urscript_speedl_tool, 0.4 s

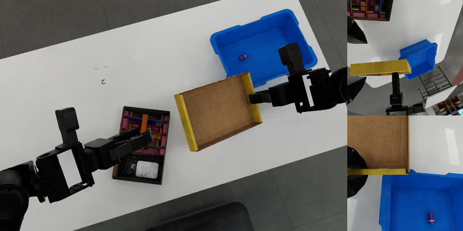R 247 895 275, -48 86 16, 83 39 40, 9. L -77 757 136, 73 50 46, 63 -75 -20, 54. Camera 1024, 0 97 24, 100 0 0

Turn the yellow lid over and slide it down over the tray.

speedl(in_tool([0.054, -0.145, 0.132, 0.37, 0.26, -0.08]), a=5) # right
rq_move(255) # right
speedl(in_tool([-0.001, -0.003, 0.000, 0.01, 0.00, 0.00]), a=5) # left
rq_move(109) # left
